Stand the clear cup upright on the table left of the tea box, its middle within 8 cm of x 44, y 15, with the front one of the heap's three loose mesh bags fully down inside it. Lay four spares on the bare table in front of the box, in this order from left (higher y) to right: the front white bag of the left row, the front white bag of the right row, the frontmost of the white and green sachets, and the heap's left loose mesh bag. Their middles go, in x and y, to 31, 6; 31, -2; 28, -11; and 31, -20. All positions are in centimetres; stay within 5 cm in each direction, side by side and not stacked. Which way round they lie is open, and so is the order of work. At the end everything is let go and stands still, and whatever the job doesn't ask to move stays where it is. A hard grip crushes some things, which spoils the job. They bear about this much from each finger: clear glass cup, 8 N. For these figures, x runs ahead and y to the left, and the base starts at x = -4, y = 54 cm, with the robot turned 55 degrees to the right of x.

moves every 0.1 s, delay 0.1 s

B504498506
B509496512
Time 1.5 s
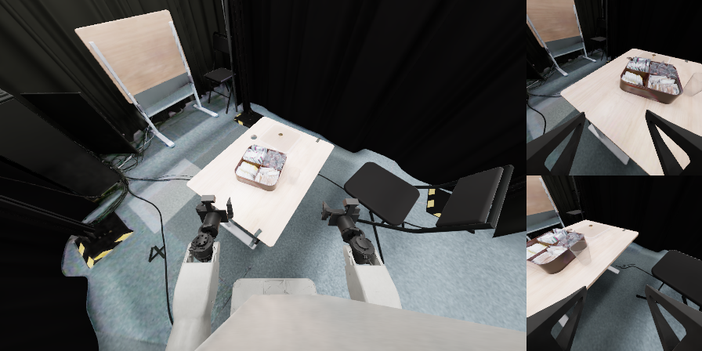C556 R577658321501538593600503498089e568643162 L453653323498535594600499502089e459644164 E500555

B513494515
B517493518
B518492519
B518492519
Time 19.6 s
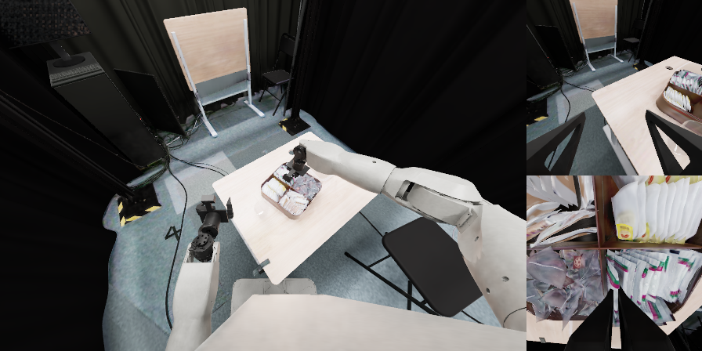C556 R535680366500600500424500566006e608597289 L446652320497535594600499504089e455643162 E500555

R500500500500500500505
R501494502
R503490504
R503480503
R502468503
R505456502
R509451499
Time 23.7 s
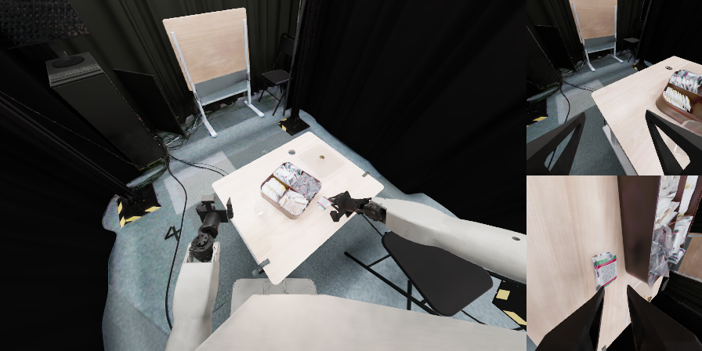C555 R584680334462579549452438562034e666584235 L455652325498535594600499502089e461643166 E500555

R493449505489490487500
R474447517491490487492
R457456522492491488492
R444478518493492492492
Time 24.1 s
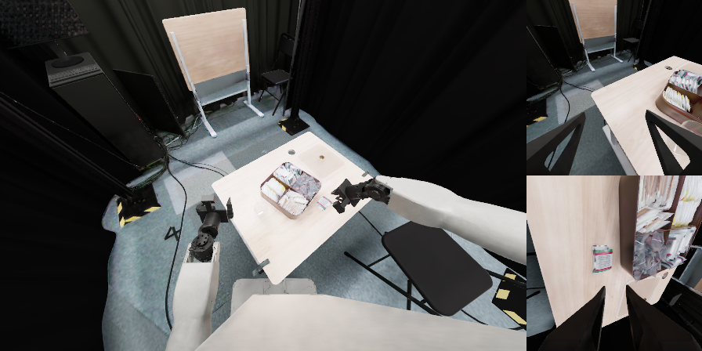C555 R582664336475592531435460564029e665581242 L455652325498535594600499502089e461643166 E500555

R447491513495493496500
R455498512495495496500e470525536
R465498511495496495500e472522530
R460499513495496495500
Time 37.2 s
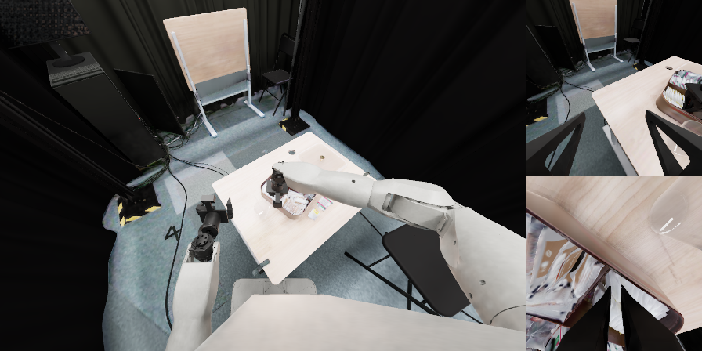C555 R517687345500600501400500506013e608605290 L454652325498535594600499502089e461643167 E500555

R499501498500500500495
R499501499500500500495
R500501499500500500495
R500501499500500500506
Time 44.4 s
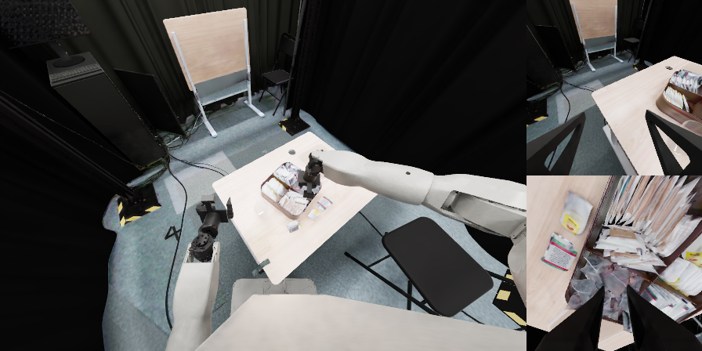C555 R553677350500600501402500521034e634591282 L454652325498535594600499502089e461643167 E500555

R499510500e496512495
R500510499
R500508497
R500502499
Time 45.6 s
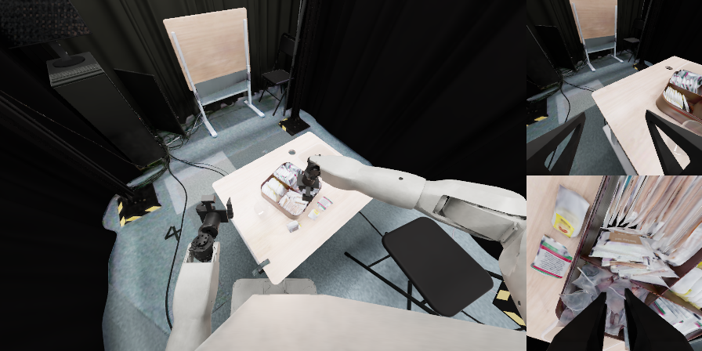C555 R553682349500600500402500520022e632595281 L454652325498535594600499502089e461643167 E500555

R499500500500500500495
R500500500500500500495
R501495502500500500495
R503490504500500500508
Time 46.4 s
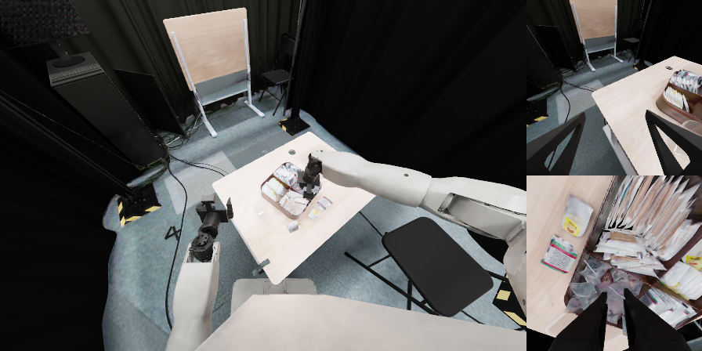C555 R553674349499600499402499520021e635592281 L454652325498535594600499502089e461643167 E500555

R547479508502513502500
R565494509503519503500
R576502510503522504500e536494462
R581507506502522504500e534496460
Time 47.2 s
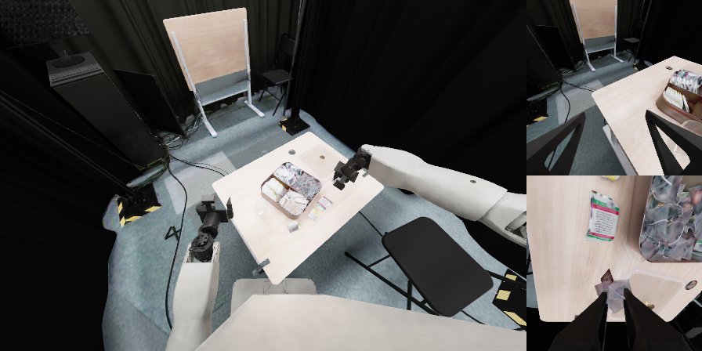C555 R596673358489599511424485563021e653587262 L455652325498535594600499502089e461643167 E500555

R503547496500506502500
R496536496500504502500
R498522498
R500514501
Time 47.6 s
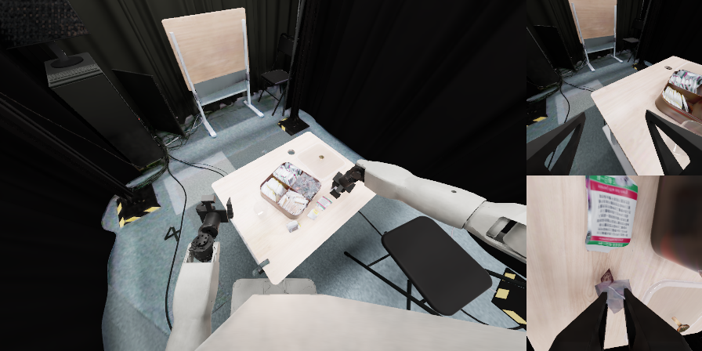C555 R597690356487598512430483569021e651593261 L454652325498535594600499502089e461643166 E500555

R500506502500500499521
R501502501500500499521
R500500501500500500513
Re499504498
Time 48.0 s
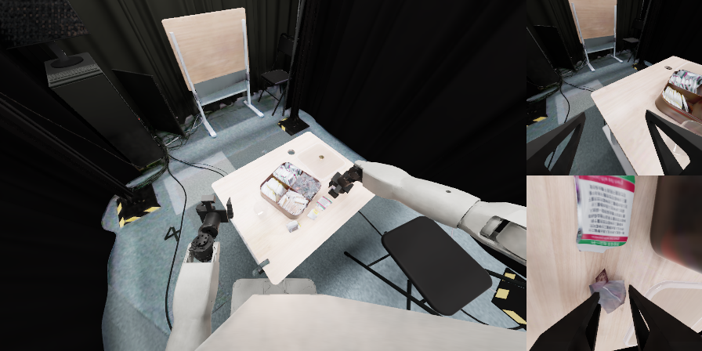C555 R597691358487598513430482569040e650594262 L454652325498535594600499502089e461643166 E500555

Re499504497
R501503497
R500502498
hold
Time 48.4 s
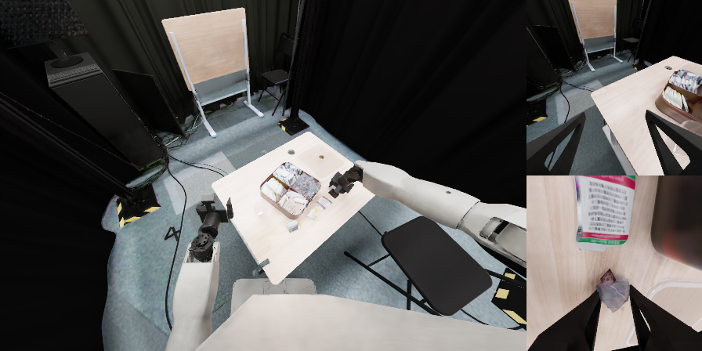C555 R597692358487598513430481569041e650595261 L454652325498535594600499502089e461643166 E500555

hold
hold
hold
hold
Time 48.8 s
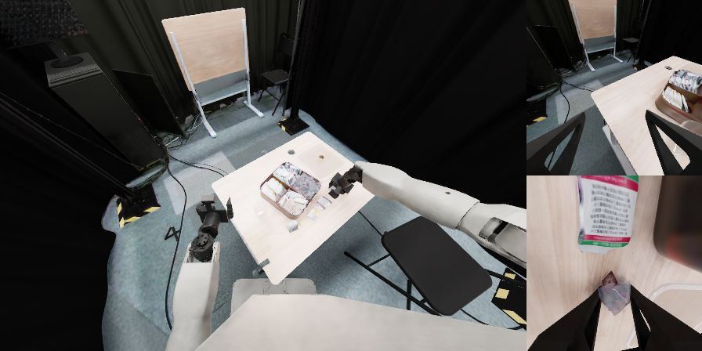C555 R597692357487598513430482569041e650595261 L454652325498535594600499502089e461643166 E500555

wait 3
R500492500500498499500
R500485500500496499500
R500466501500491499500
R501450502500487498500
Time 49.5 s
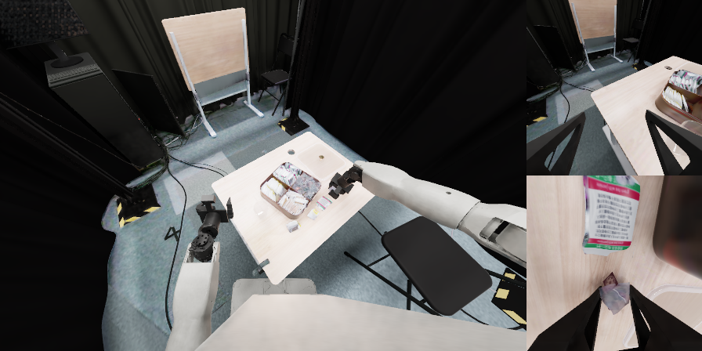C555 R596690355487599510427484566041e651594261 L454652325498535594600499502089e461643166 E500555

R500438505500485497500
R494435505500483496500
R479450501500479496492
R467464497500476497492e494496512
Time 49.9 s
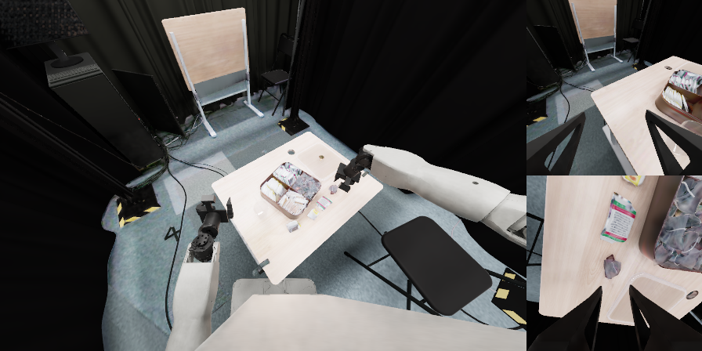C555 R596668356492599506413490548040e654586262 L455652325498535594600499502089e461643166 E500555

R449479493499472496494e484505520
R435493487497469495500
R437498488497473496500
R446495493499478497500
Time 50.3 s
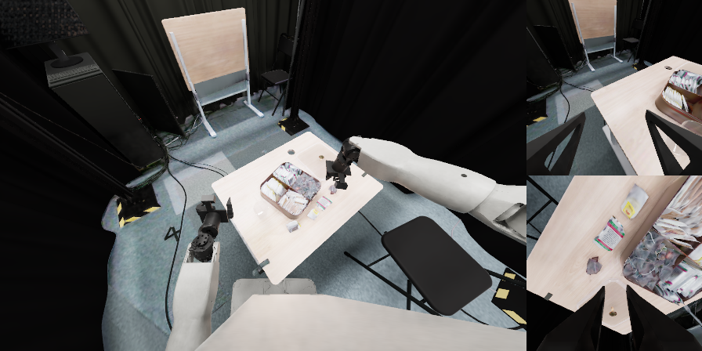C555 R578661352497600501401497511033e649586269 L454652325498535594600499502089e461643166 E500555

R469501498500487498500
R487509501501494499500
R498516501e497498505
R499519498e498496504
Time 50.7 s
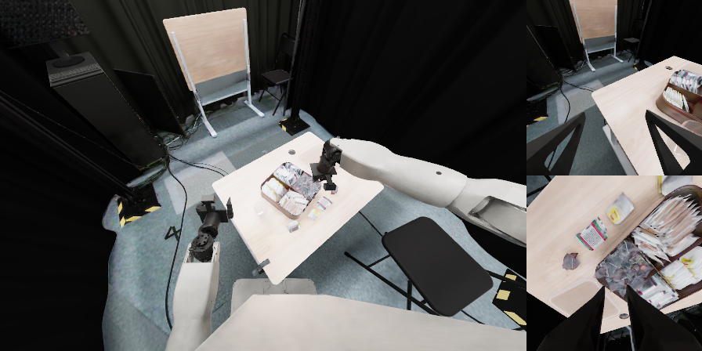C555 R566662351500600501400500494033e642588276 L454652325498535594600499502089e461643166 E500555

R501515500
R500509504
R498505502
R498502500
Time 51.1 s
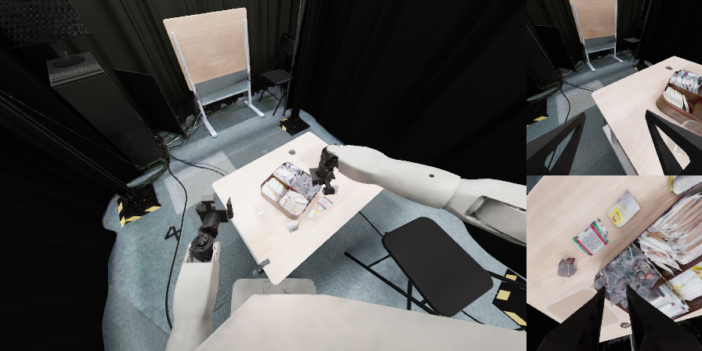C555 R567669350501600500400501493033e642588276 L454652325498535594600499502089e461643167 E500555

hold
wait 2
R499506500
R499511500
R500519500
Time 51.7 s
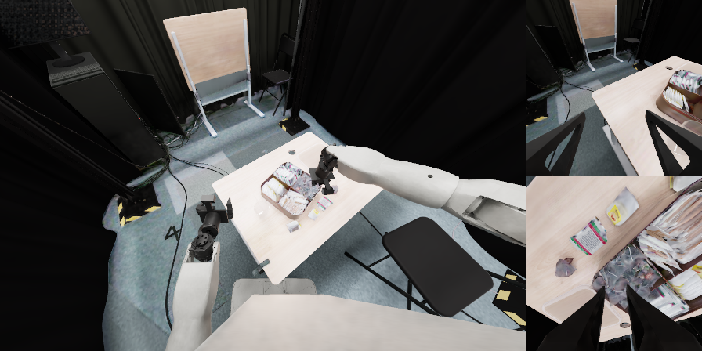C555 R566670351500600501400500494033e641589276 L454652325498535594600499502089e461643167 E500555

R499525500
R499522499e495499505
R499516497e497495506
R500507502
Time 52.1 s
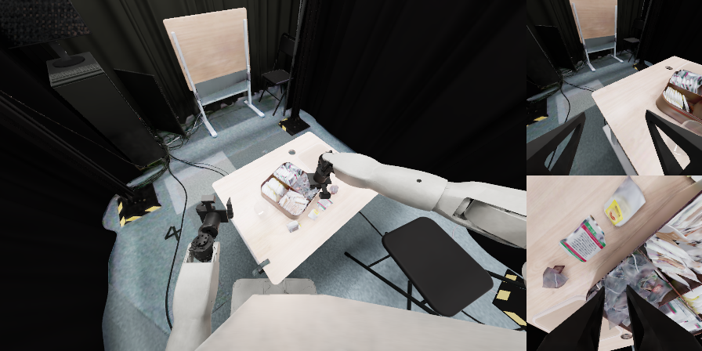C555 R566680349500600499400500494033e639591277 L454652325498535594600499502089e461643167 E500555

R501502507
R502503503
hold
R499499501500501500495
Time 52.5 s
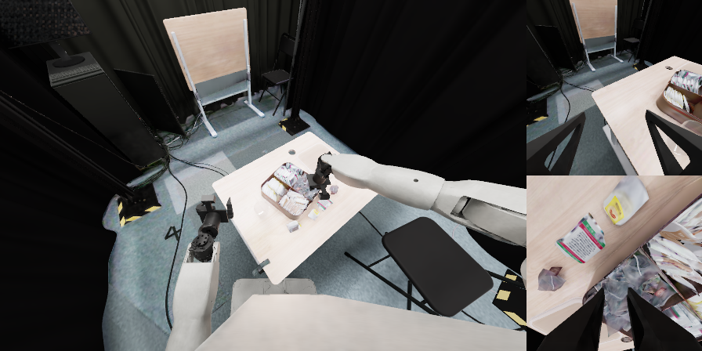C555 R566681351500600500400500494032e639591278 L454652325498535594600499502089e461643167 E500555

R499499501500501500495
R500500501500500500495
R500500500500500500495
R501500500500500500495
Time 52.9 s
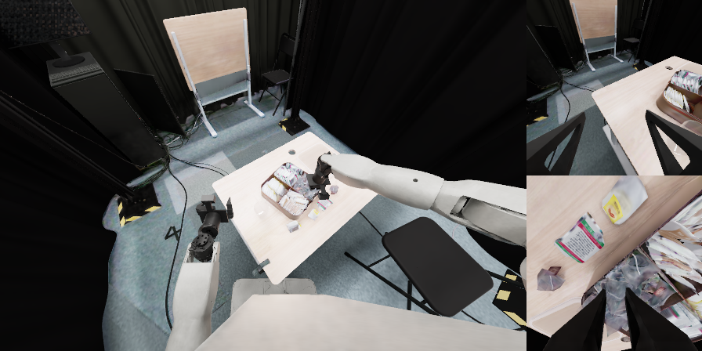C555 R566681351500600500400500494025e639591278 L454652325498535594600499502089e461643167 E500555

R500500500500500500495
R501500500500500500495
R500500500500500500495
R500500500500500500495
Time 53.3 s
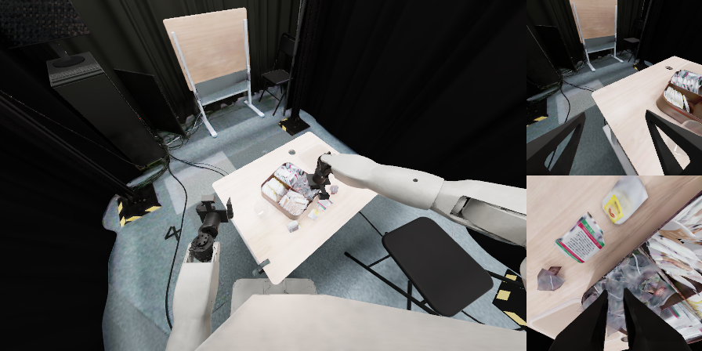C555 R566681351500600500400500494021e639591278 L454652325498535594600499502089e461643167 E500555

R502494502500500500495
R504489504500500500508
R502478504
R502467504
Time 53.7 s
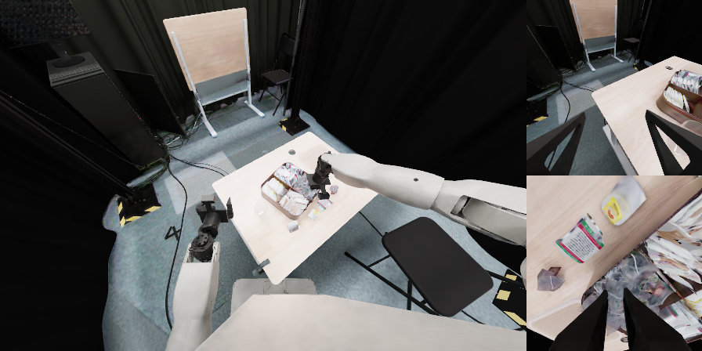C555 R566680351500600499400500494021e639590278 L454652325498535594600499502089e461643167 E500555

R492458500501502501500
R484454496501504500500
R461467485501510500500e494491511
R444481477501515501500
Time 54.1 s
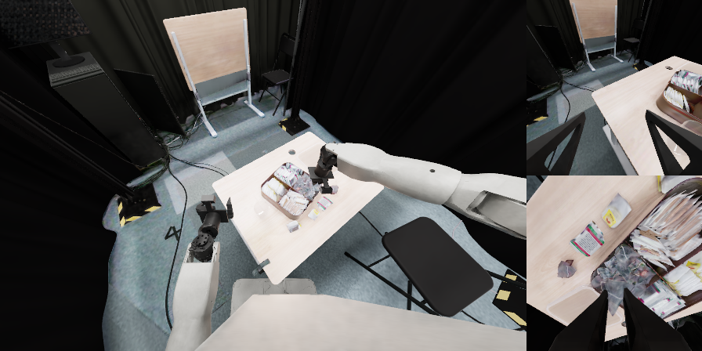C555 R563665350501600500400501501021e641585279 L455652325498535594600499502089e461643167 E500555

R430489470500516502500
R427495464499515501500
R429496465499516500500
R429494466499516501500
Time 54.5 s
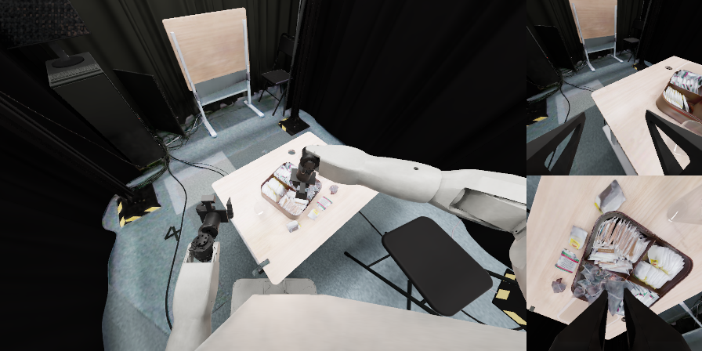C555 R539660340501600501404501527021e632588286 L454652325498535594600499502089e461643167 E500555

R429492468500515501500
R429492467500515501500
R438494470500513501500
R446495474500511501500
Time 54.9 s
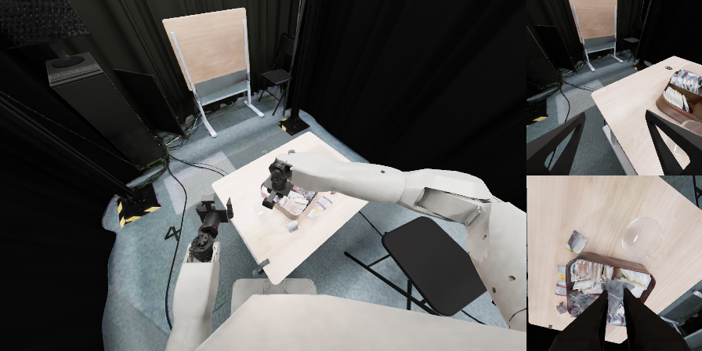C555 R513657328500600501413500549021e616595292 L454652325498535594600499502089e461643167 E500555

R465504483500507501500
R480512491500503501500e485499507
R493518496e494496505
R499517499
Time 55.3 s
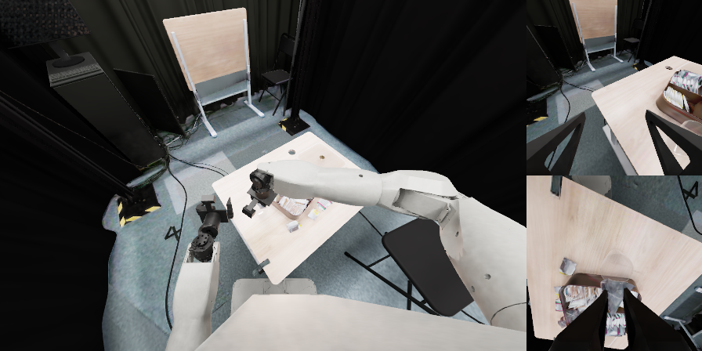C555 R500660321499600500417500556021e606599295 L454652325498535594600499502089e461643167 E500555

R497511502
R498513501
R497508499
R499505497
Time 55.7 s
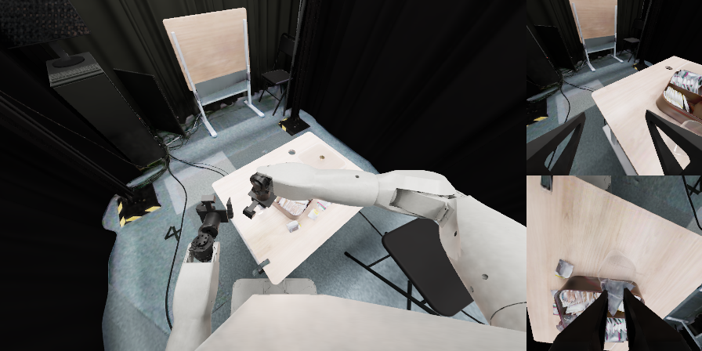C555 R500664322500600501418499557021e605599295 L454652325498535594600499502089e461643167 E500555

hold
hold
hold
R498505501
R497510501
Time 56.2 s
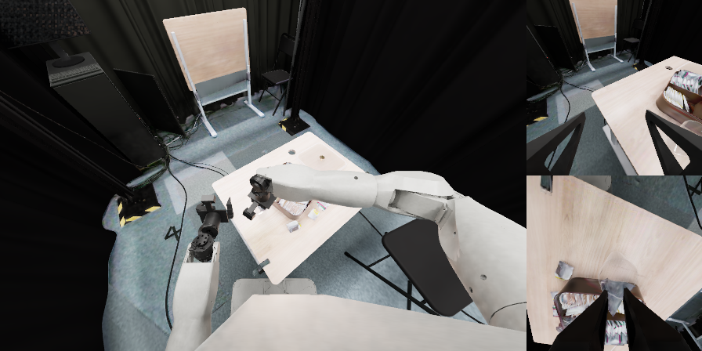C555 R499665322500600500418499557021e605600295 L454652325498535594600499502089e461643167 E500555

R497521499
R498529497
R499526496
R500520497
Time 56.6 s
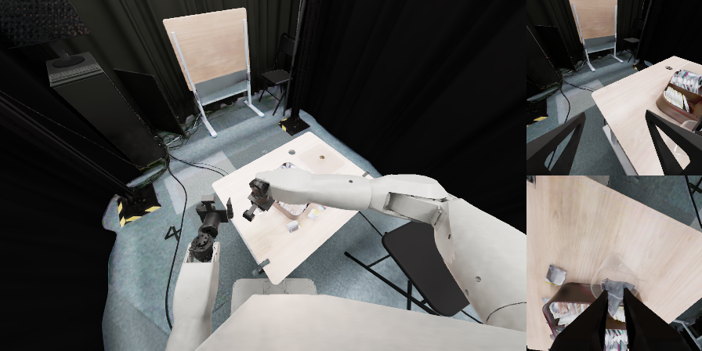C555 R499673322499600501418499557021e603602294 L454652325498535594600499502089e461643167 E500555

R499513499e497513492
R499510500e497513492
R499506499499500500514
R500504496499500499506
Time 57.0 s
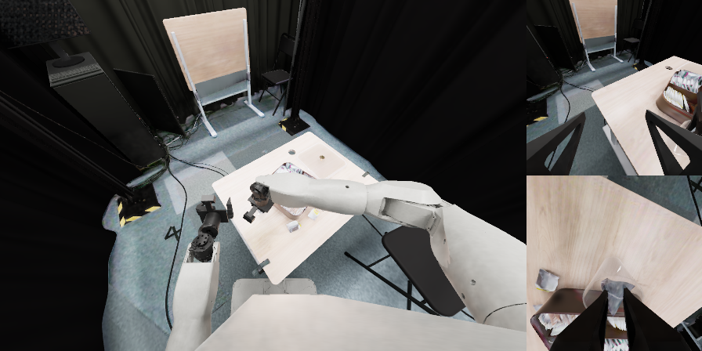C555 R498678323499600502418498557023e603606291 L454652325498535594600499502089e461643167 E500555

R500501498
hold
hold
hold
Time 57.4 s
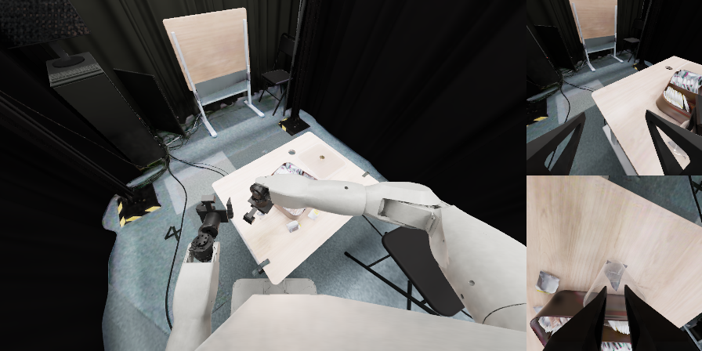C555 R498679322499600501418499557027e602607291 L454652325498535594600499502089e461643167 E500555

R500500500
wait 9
R502494502
R503487503
R502470503
R501454503
R511448500501503501540
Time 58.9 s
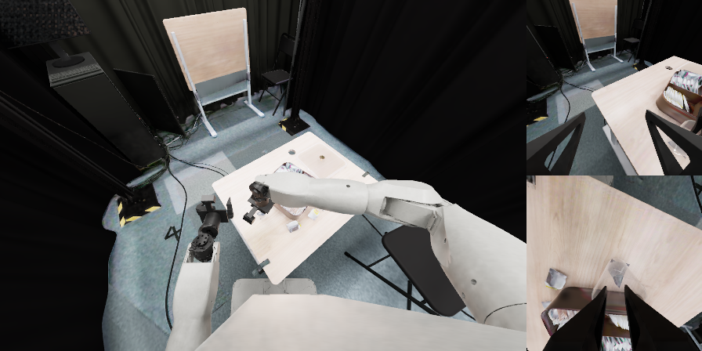C555 R499673321501600499418501557027e604605292 L454652325498535594600499502089e461643167 E500555

R521452494502505501540
R542466482501510500540
R556477475500514500530e558477483
R559483472499514500518e559476479
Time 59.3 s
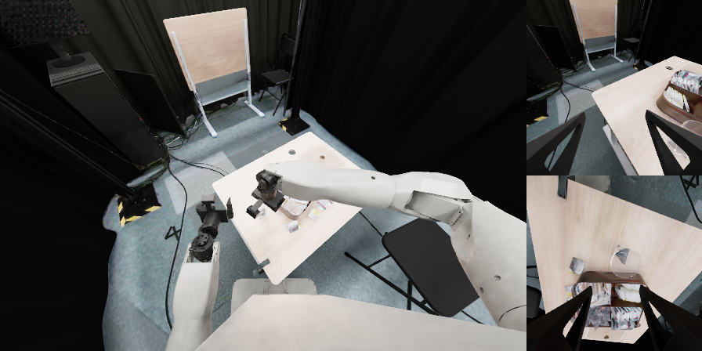C555 R507655318499600501424498564078e614597292 L454652325498535594600499502089e461643167 E500555

R557483476500513500506e556477476
R540483487501510500500e540482481
R527489491501506500500
R511495496
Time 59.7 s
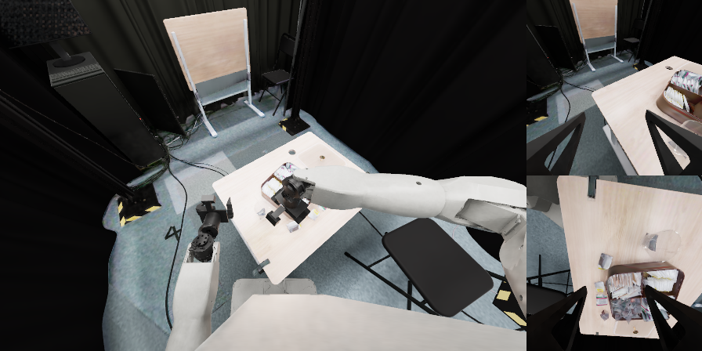C555 R526651309500600500434500575089e631591285 L455652325498535594600499502089e461643167 E500555

R503497498
R499498500
hold
hold
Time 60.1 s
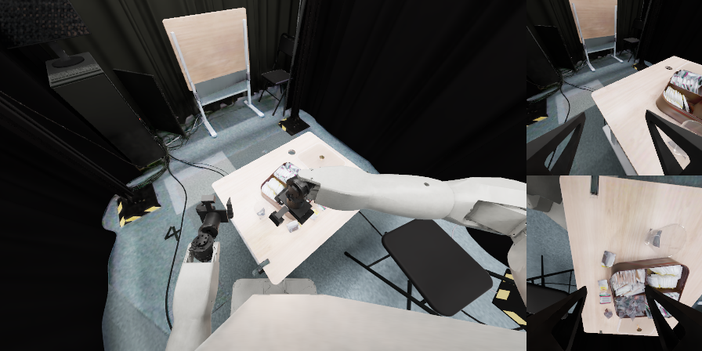C555 R528650308501600500435500576089e634590283 L454652325498535594600499502089e461643167 E500555

hold
hold
hold
hold
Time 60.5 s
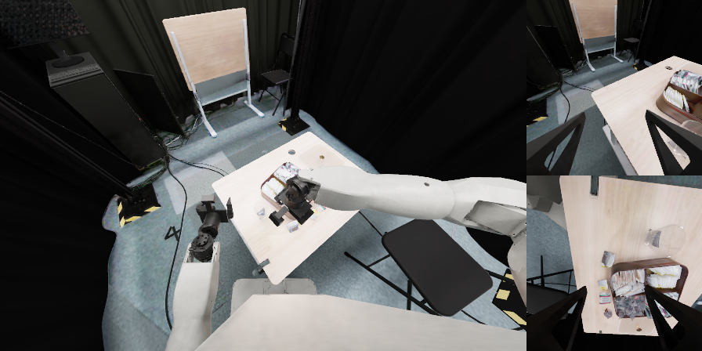C555 R528650308500600500435500576089e634590283 L454652325498535594600499502089e461643167 E500555

hold
hold
hold
hold
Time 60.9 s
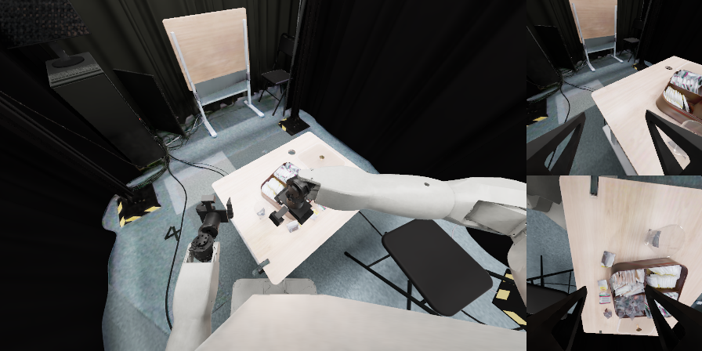C555 R528650308500600500435500576089e634590283 L454652325498535594600499502089e461643167 E500555

hold
